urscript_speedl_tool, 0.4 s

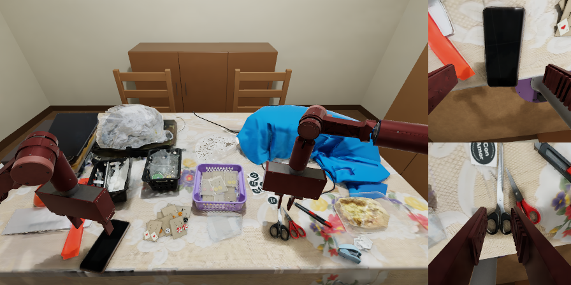R 230 568 411, 0 100 -1, 97 0 -24, 23. L -344 543 321, -1 100 0, 98 0 -19, 92. Base. Camera 650, 0 60 80, 100 0 0

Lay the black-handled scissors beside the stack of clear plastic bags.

speedl(in_tool([0.003, 0.005, 0.029, 0.00, 0.00, 0.01]), a=5) # right
rq_move(192) # right
speedl(in_tool([0.000, 0.000, 0.000, 0.00, 0.00, 0.00]), a=5) # left
rq_move(0) # left
set_base([0.000, 0.000, 0.000])
